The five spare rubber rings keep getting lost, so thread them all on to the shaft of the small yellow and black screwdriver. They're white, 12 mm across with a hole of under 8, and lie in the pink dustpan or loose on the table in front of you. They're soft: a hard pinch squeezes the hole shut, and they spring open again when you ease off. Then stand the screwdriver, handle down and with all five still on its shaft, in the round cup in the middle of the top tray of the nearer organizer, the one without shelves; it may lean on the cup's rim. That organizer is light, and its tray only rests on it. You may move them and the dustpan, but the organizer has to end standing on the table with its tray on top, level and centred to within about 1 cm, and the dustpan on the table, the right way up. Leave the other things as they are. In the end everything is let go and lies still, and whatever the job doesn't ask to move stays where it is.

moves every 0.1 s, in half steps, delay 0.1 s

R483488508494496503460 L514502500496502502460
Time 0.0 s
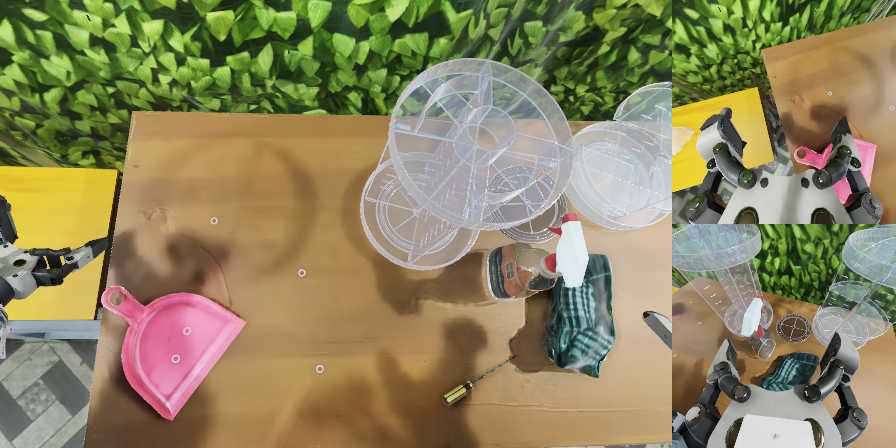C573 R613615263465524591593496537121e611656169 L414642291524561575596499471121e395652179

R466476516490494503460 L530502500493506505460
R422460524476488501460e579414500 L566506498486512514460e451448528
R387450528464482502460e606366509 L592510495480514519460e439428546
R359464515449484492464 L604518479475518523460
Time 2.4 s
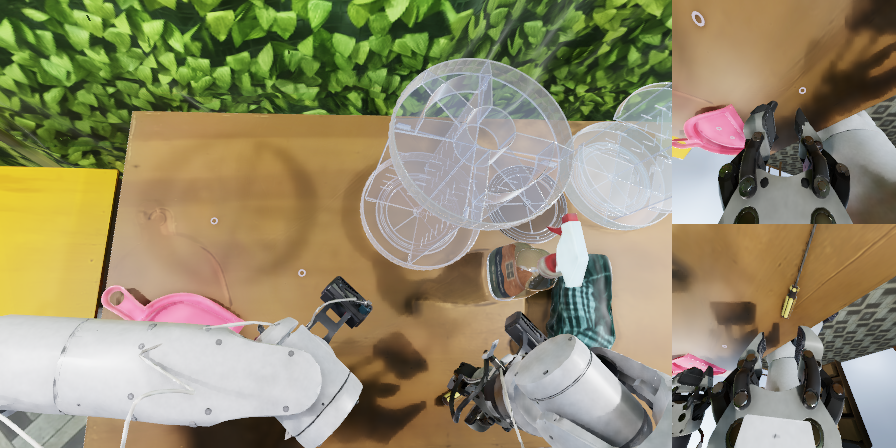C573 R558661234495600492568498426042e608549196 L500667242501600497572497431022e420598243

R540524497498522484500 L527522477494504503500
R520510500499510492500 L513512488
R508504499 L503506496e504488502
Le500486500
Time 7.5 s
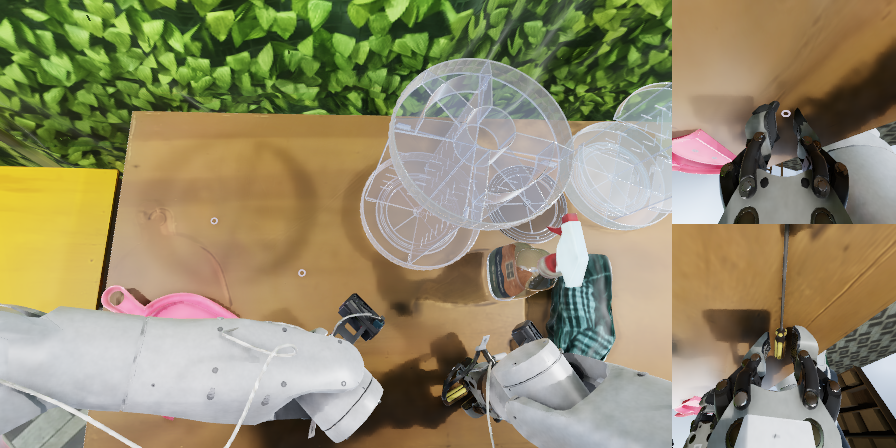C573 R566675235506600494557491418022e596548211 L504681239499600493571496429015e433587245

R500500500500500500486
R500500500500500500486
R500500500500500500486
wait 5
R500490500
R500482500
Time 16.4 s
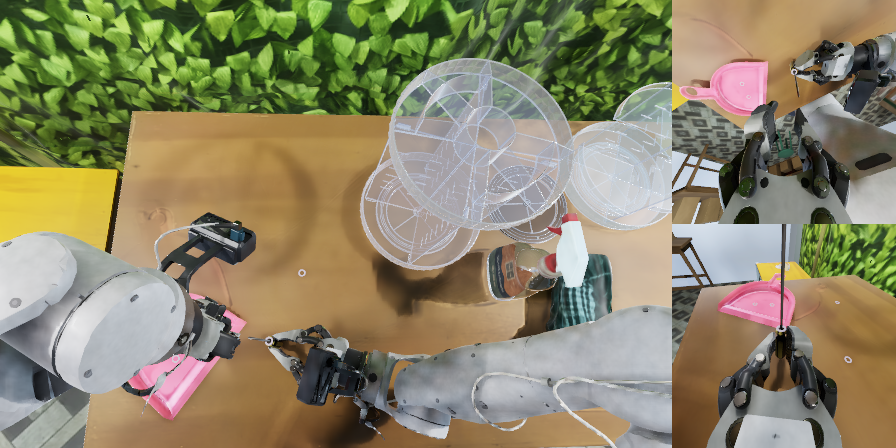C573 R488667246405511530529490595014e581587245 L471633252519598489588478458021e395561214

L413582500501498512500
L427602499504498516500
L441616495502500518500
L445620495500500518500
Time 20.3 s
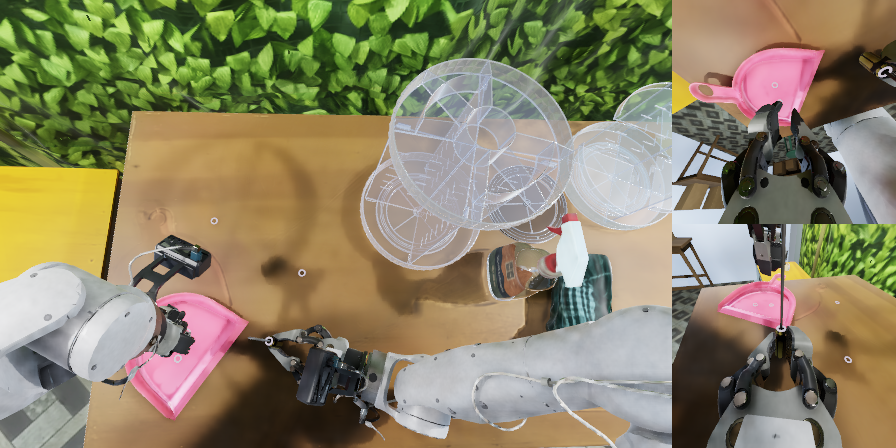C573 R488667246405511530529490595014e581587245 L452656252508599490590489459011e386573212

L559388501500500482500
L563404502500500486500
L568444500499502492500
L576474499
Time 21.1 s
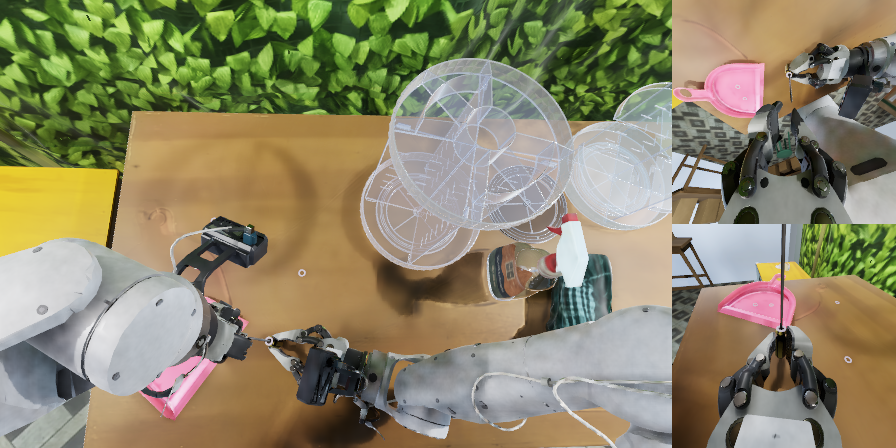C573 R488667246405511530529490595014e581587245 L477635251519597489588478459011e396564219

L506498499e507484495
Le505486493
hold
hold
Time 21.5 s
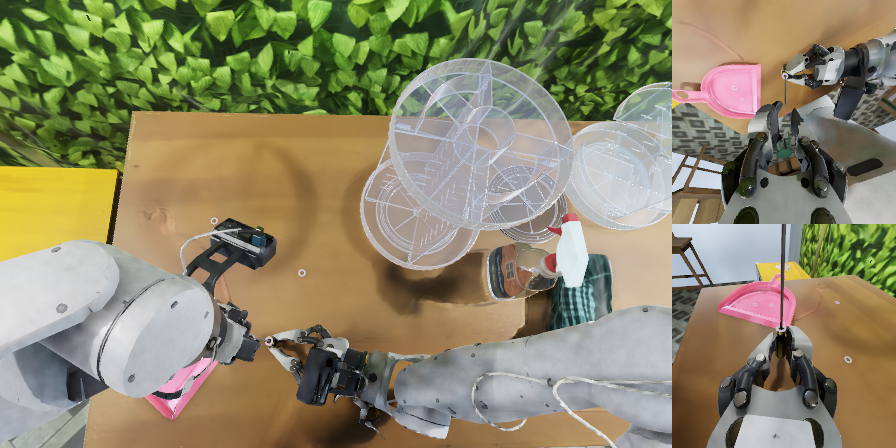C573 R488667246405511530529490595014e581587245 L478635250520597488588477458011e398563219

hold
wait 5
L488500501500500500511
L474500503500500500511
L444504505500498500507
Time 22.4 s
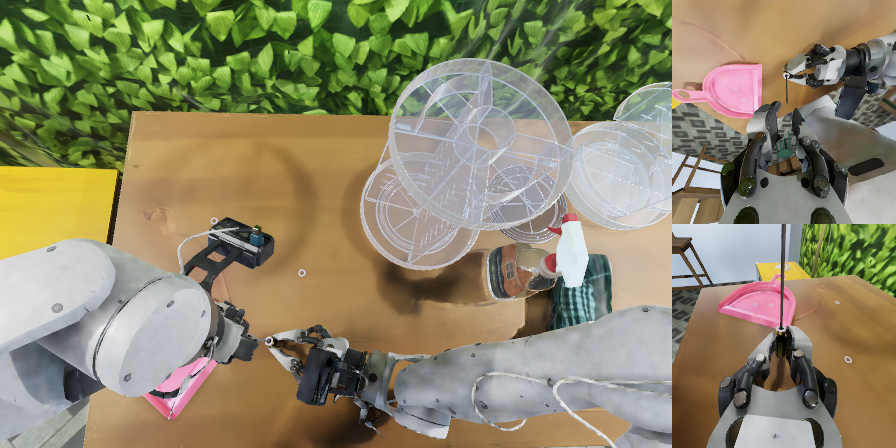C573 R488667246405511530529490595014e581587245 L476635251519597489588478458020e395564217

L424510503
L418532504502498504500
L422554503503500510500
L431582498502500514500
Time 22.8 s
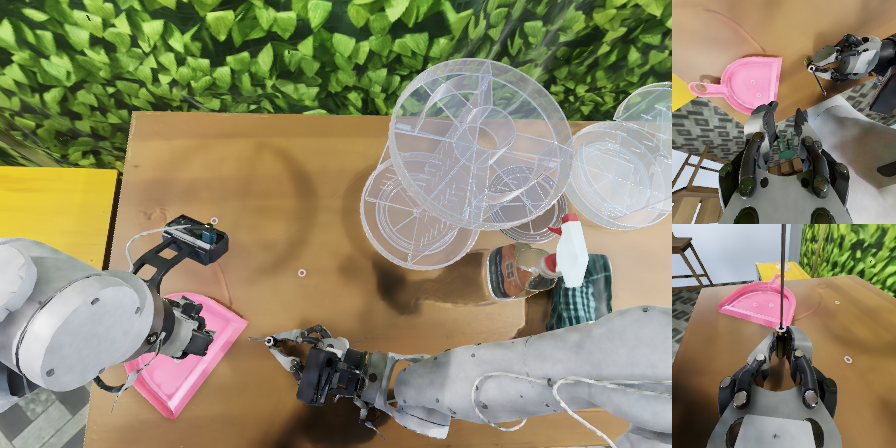C573 R488667246405511530529490595014e581587245 L461640252516598491589482458021e389567212

L439600499502500516500
L449606496502500516500
L455604495502500516500
L469590494499500512500
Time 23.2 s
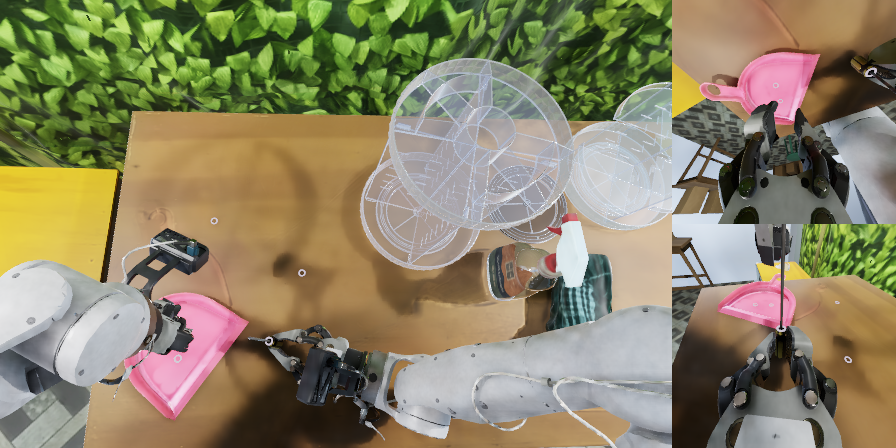C573 R488667246405511530529490595014e581587245 L449660254505600495590494458021e386572212

L481578492499500506500
L491552495
L497534492
L500516498
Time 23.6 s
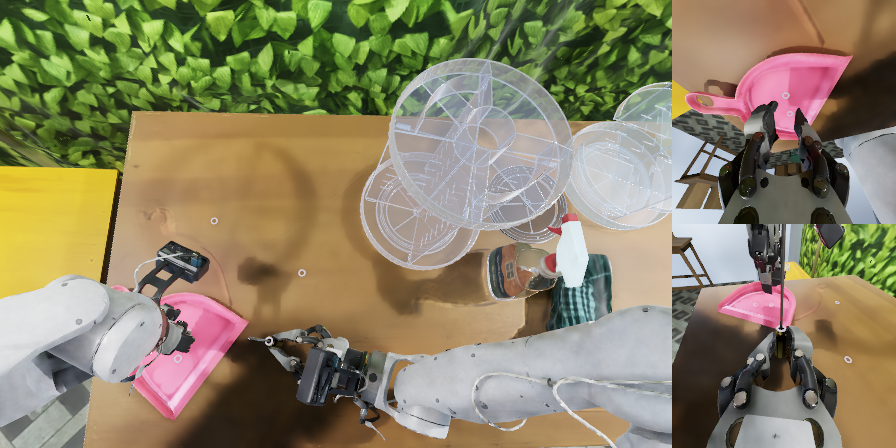C573 R488667246405511530529490595014e581587245 L447670253502600494591496458021e386575214

L500508498
hold
hold
L500508500
L500514500
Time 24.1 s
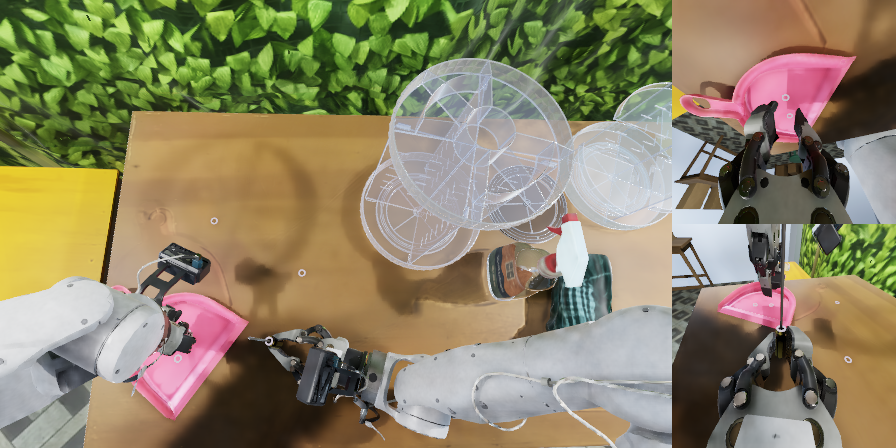C573 R488667246405511530529490595014e581587245 L447672253502600494591496458021e387576215

L500526500
L500536500
L500538498
L500534496
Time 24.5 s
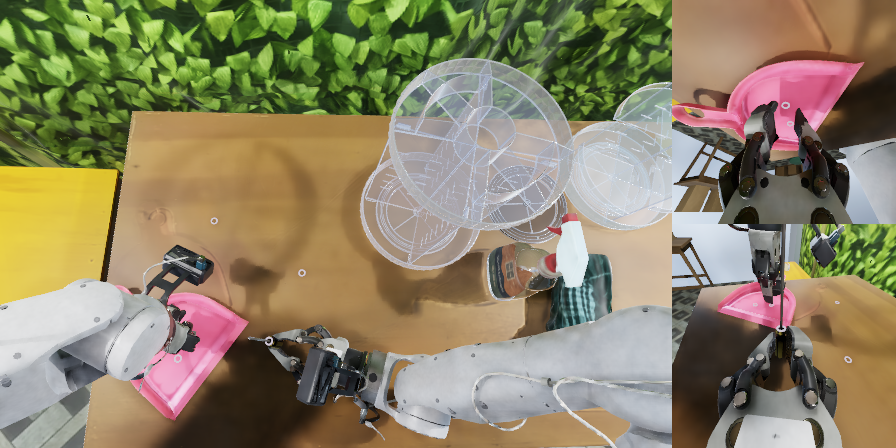C573 R488667246405511530529490595014e581587245 L447677253502600494591496458021e387578216

L498520498
L498510498
L500504500500500502488
L500504500500500500488
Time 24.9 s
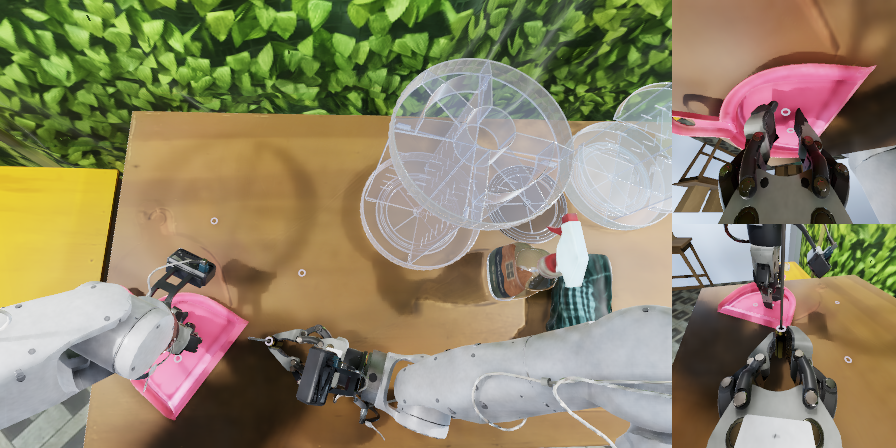C573 R488667246405511530529490595014e581587245 L447680253502600494591496458019e388579218

L502504498500500500493
hold
hold
hold
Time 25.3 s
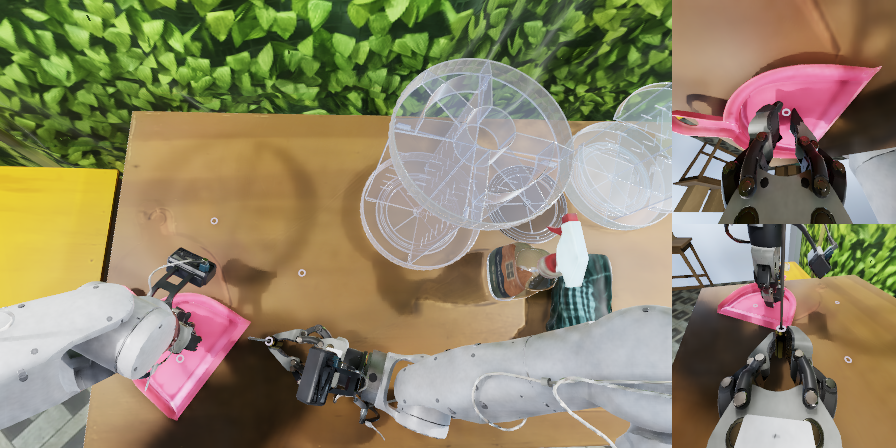C573 R488667246405511530529490595014e581587245 L447681253501600495591497458009e388579218

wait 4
L500490498
L500480498
L504442500498500498500
L510412501
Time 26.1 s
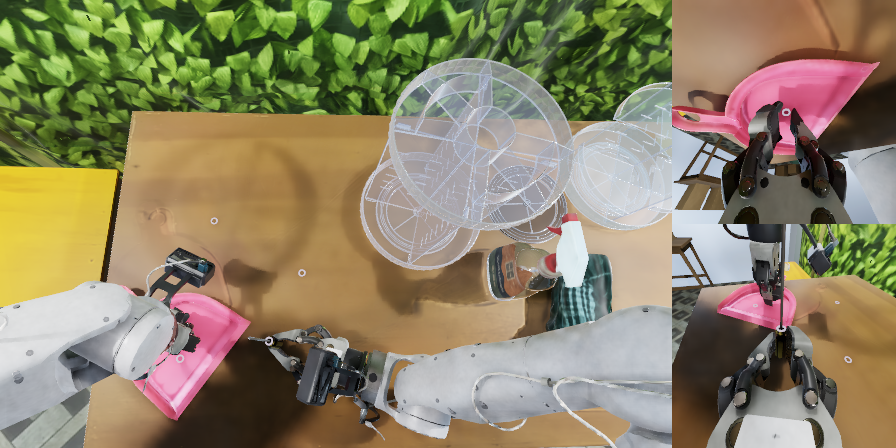C573 R488667246405511530529490595014e581587245 L447678252501600493591496458009e388578217

L527386507501500490500e484484468
L539376503500500486500e484486470
L549372504500500482500
L553372504500500480500
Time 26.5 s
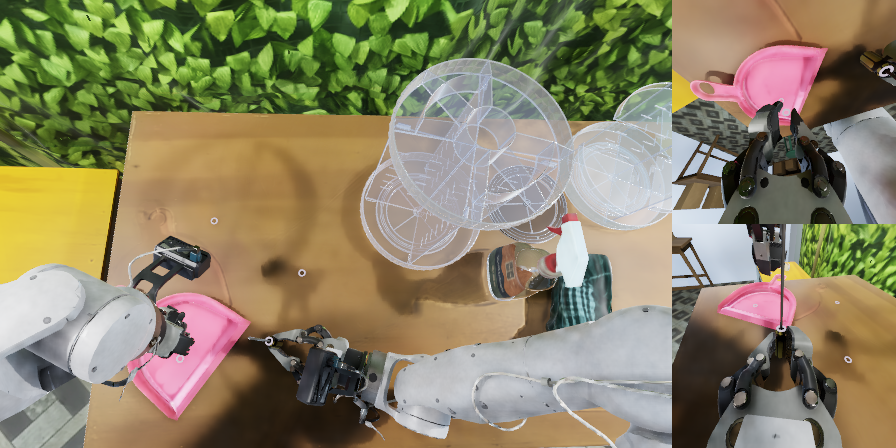C573 R488667246405511530529490595014e581587245 L452656251508599490590489459009e386574212

L559390503500500482500
L563406502500500486500
L570444499499502492500
L576474499
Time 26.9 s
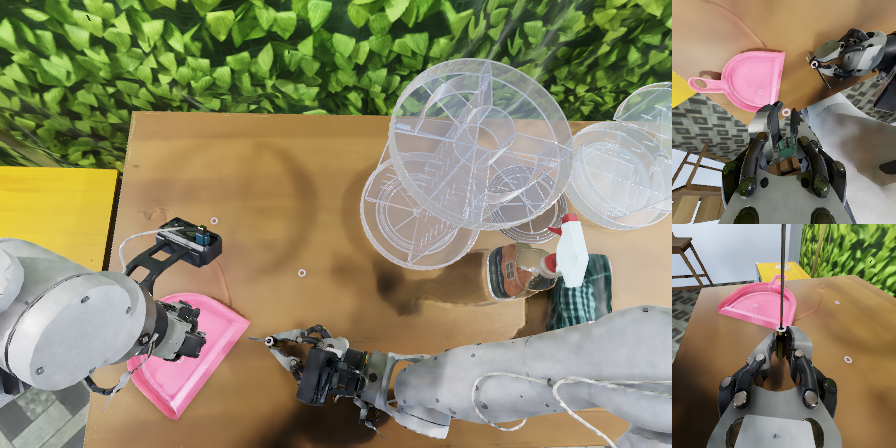C573 R488667246405511530529490595014e581587245 L464636251519598489589478459009e389568212

L570496495
L558502495
L536502498e526482513
L518500498e514480502
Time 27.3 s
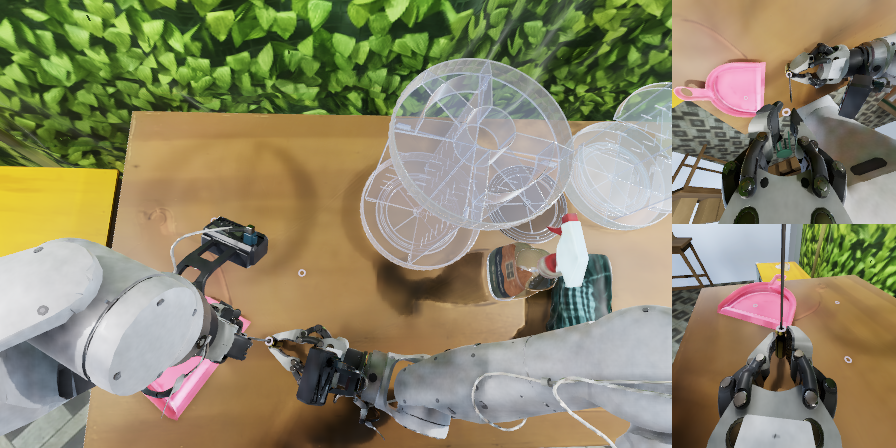C573 R488667246405511530529490595014e581587245 L477635250520597488588477459009e396565219

L504498502
hold
hold
hold
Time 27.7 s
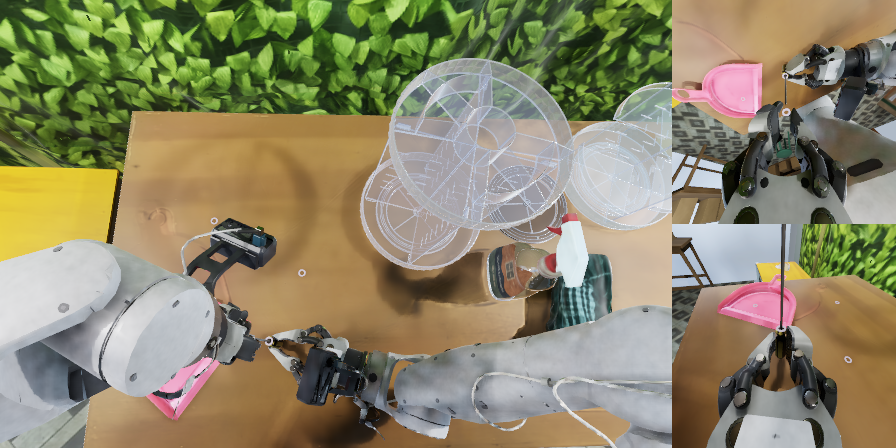C573 R488667246405511530529490595014e581587245 L478635250519597488588478459009e398563219

L500502502
L500504500
L500510498
L502516498502500500500
L502520498
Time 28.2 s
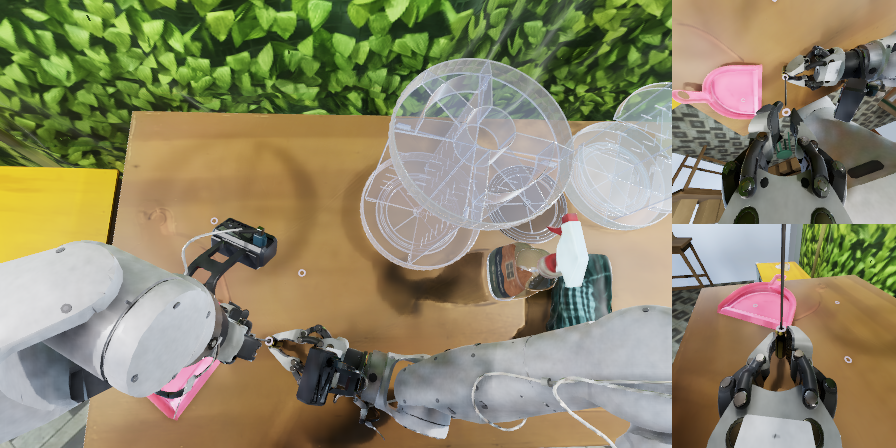C573 R488667246405511530529490595014e581587245 L479636251520597489588478458009e398563220

L502520496
L502528496e504500503
L503534496e505502507
L505544495
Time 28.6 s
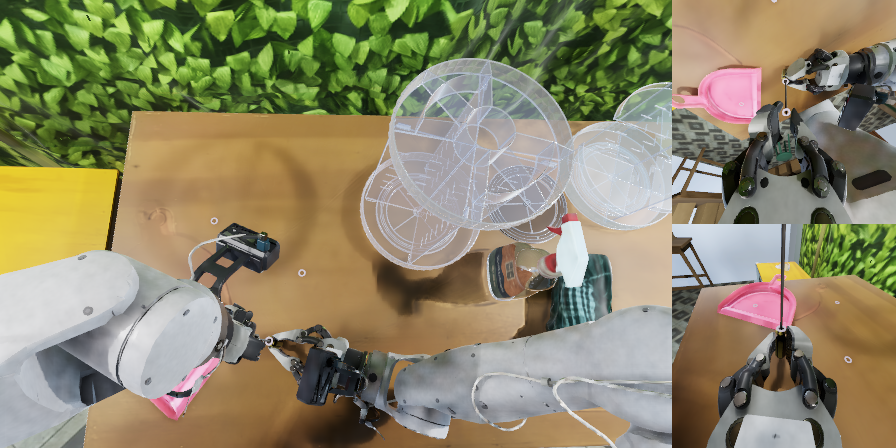C573 R488667246405511530529490595014e581587245 L479640250520597490588478458009e398564221

L509554495
L509556493
L507554493
L505540493
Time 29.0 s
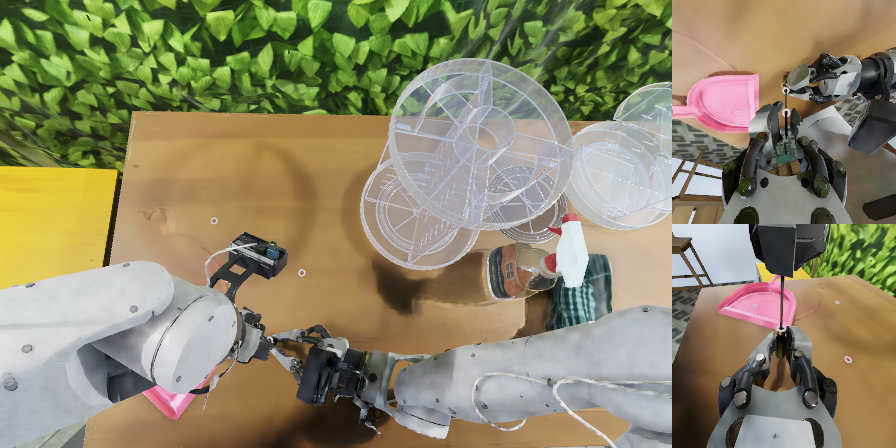C573 R488667246405511530529490595014e581587245 L482651250520598490588478458009e400567224

L503528494
L502512496
L500506498
hold
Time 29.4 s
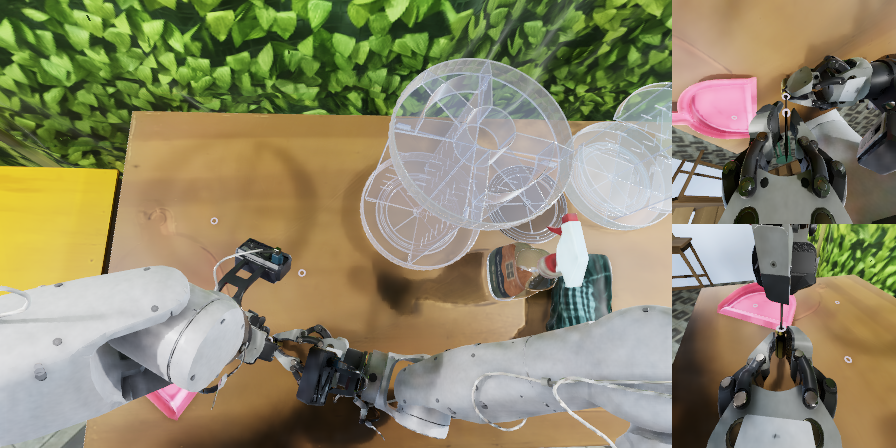C573 R488667246405511530529490595014e581587245 L482654250520597490588478458009e400569226

hold
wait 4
L500494500500500500512
L498490500500500500512
L492462501500500500508
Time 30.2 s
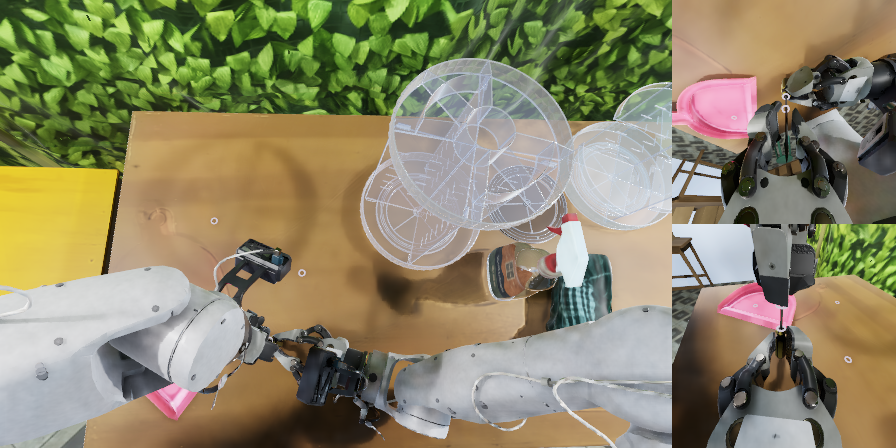C573 R488667246405511530529490595014e581587245 L482654249519598489588478458016e400568225

L488434503
L485406510
L481394508
L458418501
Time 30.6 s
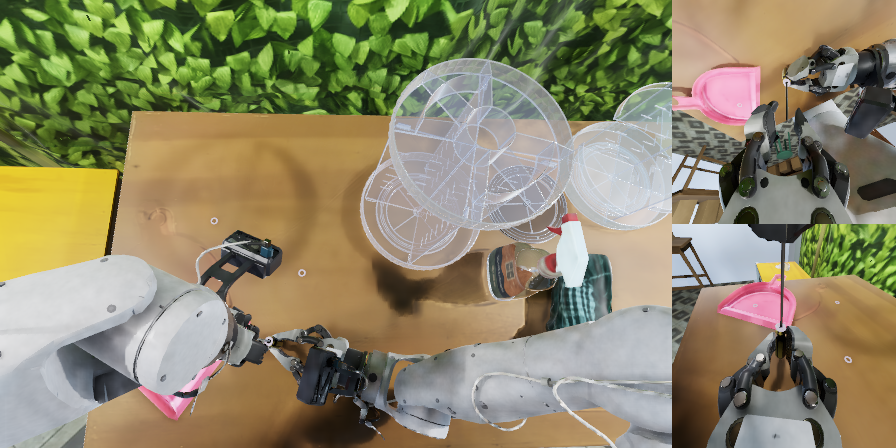C573 R488667246405511530529490595014e581587245 L478639249519597488588478458020e397564219

L439446493
L417502480500498502500
L406542475503498506500
L414582470501500512500
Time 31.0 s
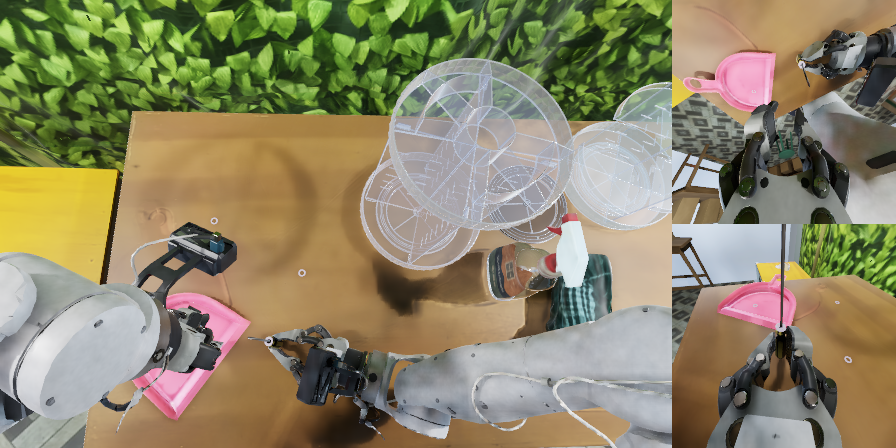C573 R488667246405511530529490595014e581587245 L465635248518598490589480458020e389564210

L428600473502500516500
L438612473502500516500
L443614475502500516500
L457602479500500514500
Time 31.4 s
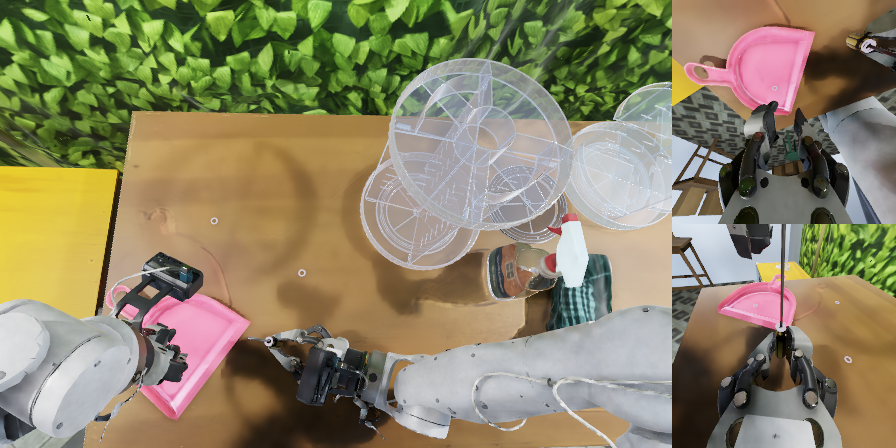C573 R488667246405511530529490595014e581587245 L450655244507600494590491458020e383572205

L472590481497500510500
L486560488e498528514
L497538490e497524510
L503516496
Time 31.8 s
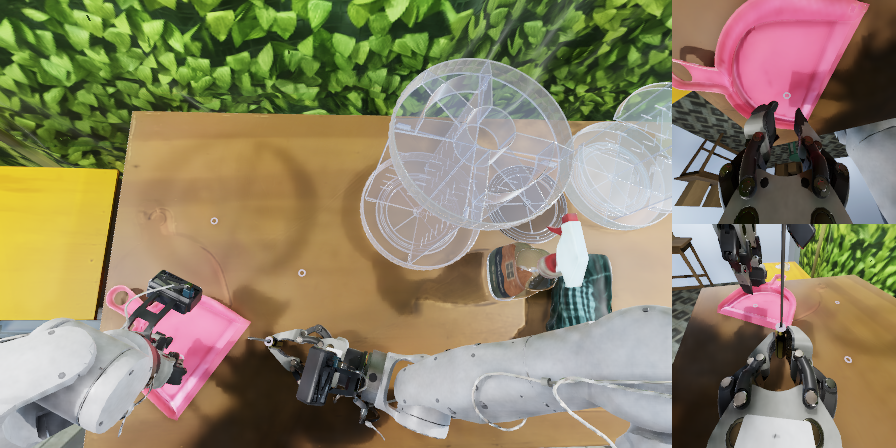C573 R488667246405511530529490595014e581587245 L445671242501600494591497458020e382577208

L502504500
hold
hold
L500504502
L500512502
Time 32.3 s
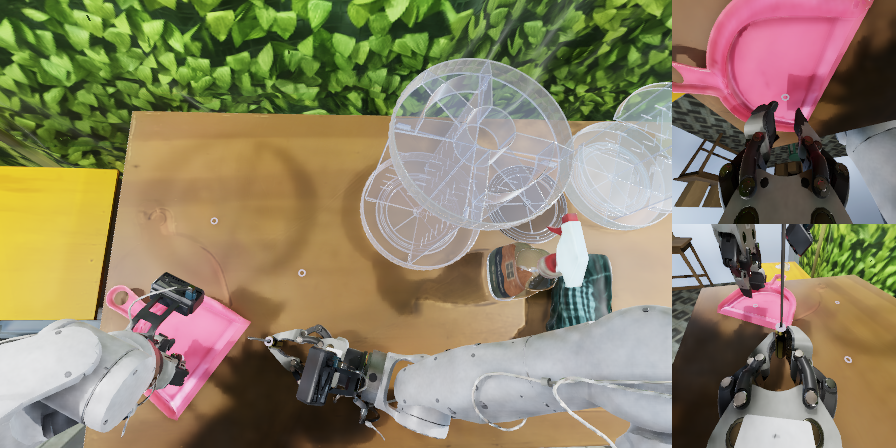C573 R488667246405511530529490595014e581587245 L445672242501600494591496458020e382578209

L500526500
L498536500
L498536498
L498532496
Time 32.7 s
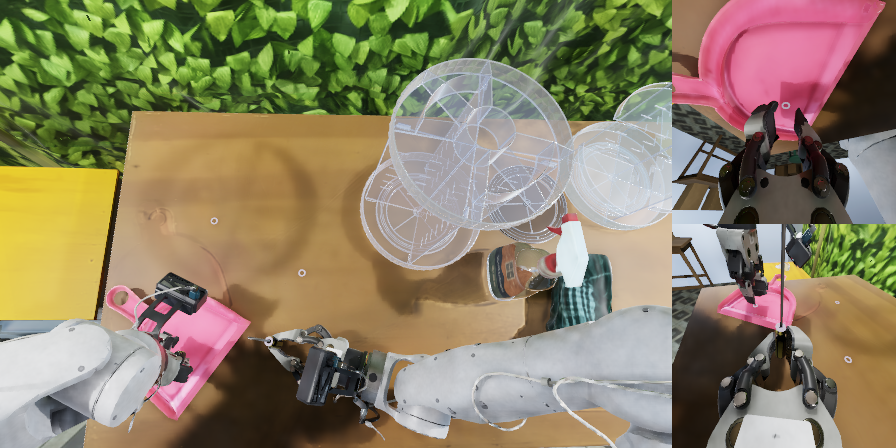C573 R488667246405511530529490595014e581587245 L445678242501600494591497458020e383579211

L500522496
L500512496
L500504498500500500489
L500502498500500500489
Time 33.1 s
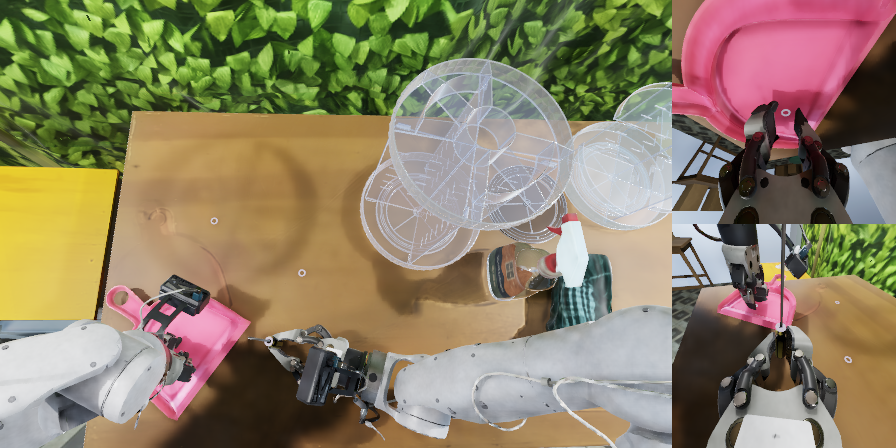C573 R488667246405511530529490595014e581587245 L445680242501600494591497458019e383581212

L500502498500500498493
hold
hold
hold
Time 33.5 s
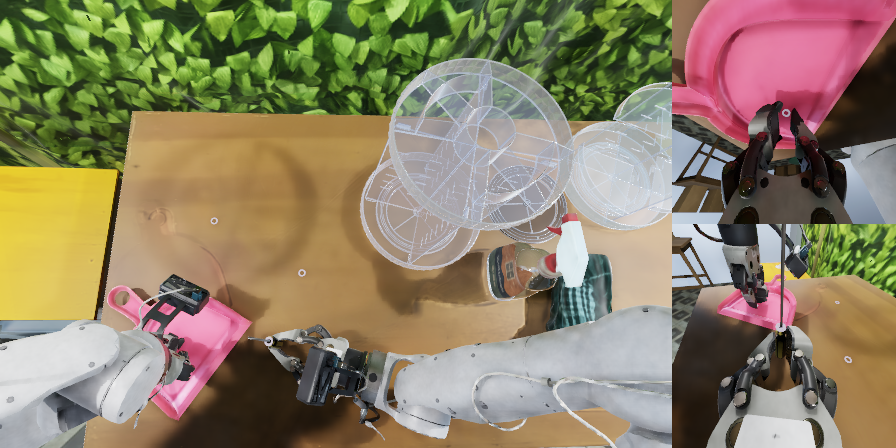C573 R488667246405511530529490595014e581587245 L445681242502600494591496458010e383581212

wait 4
L500492498
L500484498
L502454500
L504428503
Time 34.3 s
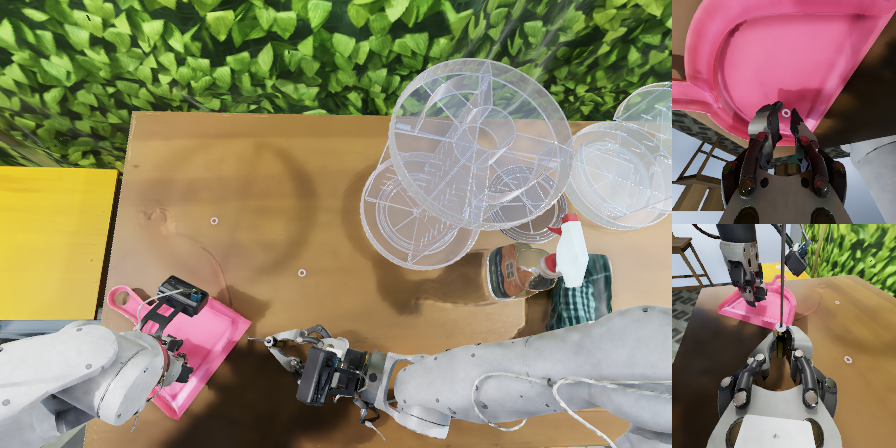C573 R488667246405511530529490595014e581587245 L445678241501600493591496458010e383580211

L520402514501500494500
L530390516501500490500
L543386523502500486500e501482488
L551388522500500484500e506482497
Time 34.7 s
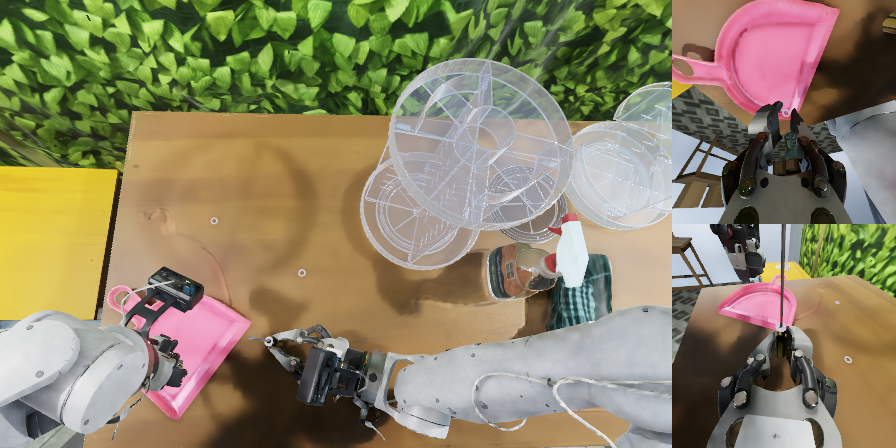C573 R488667246405511530529490595014e581587245 L449660242506599491590491458010e382575207

L555392521500500484500
L555394523500500484500
L559416523501500488500
L563436524501500490500
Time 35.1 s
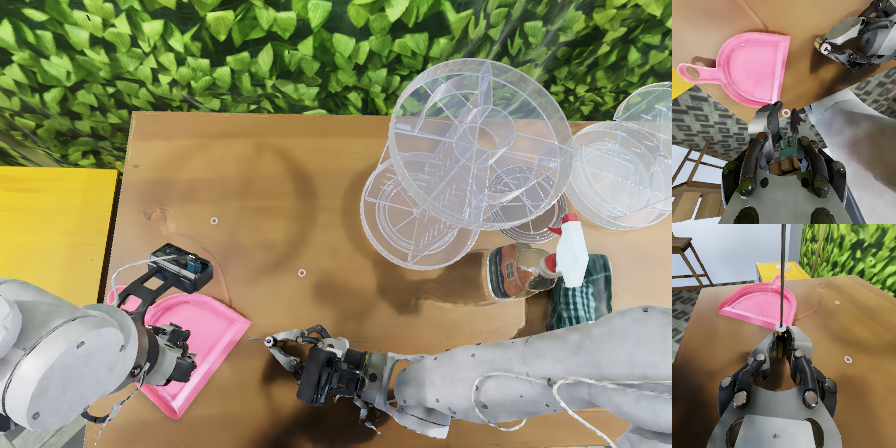C573 R488667246405511530529490595014e581587245 L460640245517598489589480459010e385570208

L567468522
L567490524
L556502515
L546500511e537478526
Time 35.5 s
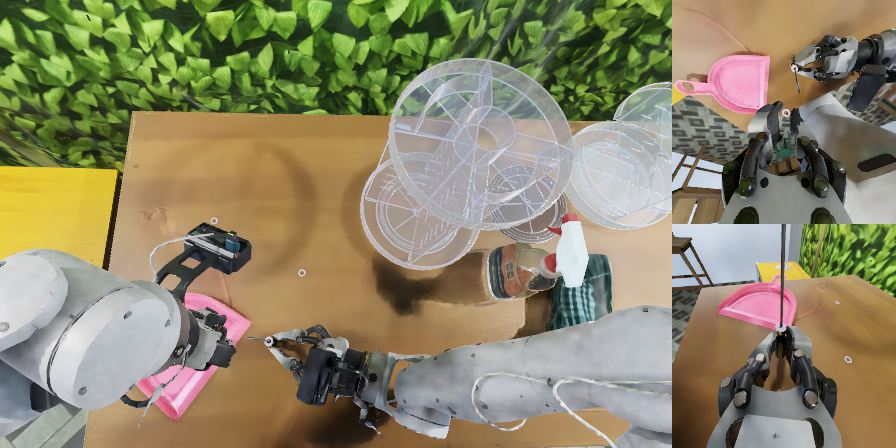C573 R488667246405511530529490595014e581587245 L473635249520597489589477459010e393566216

L527498507e526478511
L511498507
L505496505
L502496504
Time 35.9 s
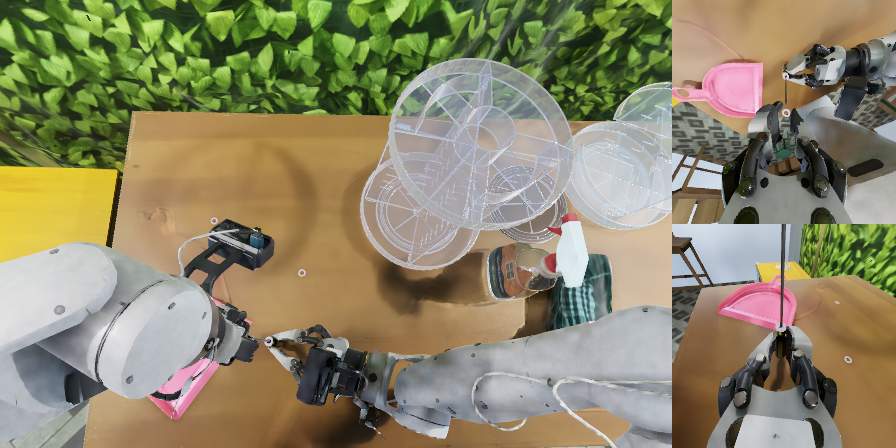C573 R488667246405511530529490595014e581587245 L478635250520597489588477459010e397563219

L500496502
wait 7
L502502500
L502506500
L502512500
L502516498
